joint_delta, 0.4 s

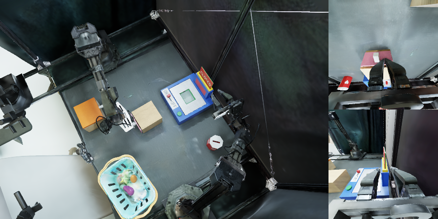R joints -67 27 15 107 72 -134, 381 -89 200, 2 100 0, 100 -2 0, 29. L joints -10 22 2 13 68 72, -26 38 82, 21 1 -98, -3 100 0, 0. Camera -33 -301 1193, 15 26 -95, 86 -50 0

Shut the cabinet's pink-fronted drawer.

R500500500500500500501 L506493506500501504500
